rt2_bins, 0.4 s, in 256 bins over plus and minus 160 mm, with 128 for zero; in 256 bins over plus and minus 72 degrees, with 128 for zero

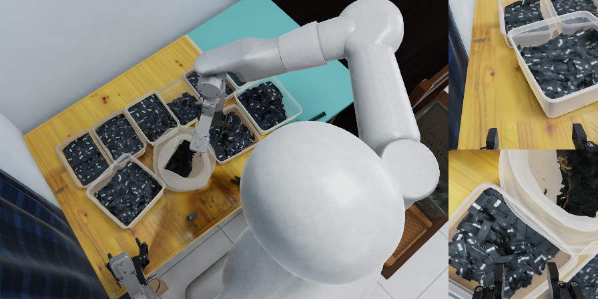R 429 -137 119, -1 3 -100, 80 61 1, 40. L 299 259 107, 89 -13 -44, -15 -99 0, 71. Camera 16 159 1137, 31 -25 -92, -63 -78 0

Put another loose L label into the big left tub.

0 128 93 89 125 127 133 111 128 128 128 128 128 128 0
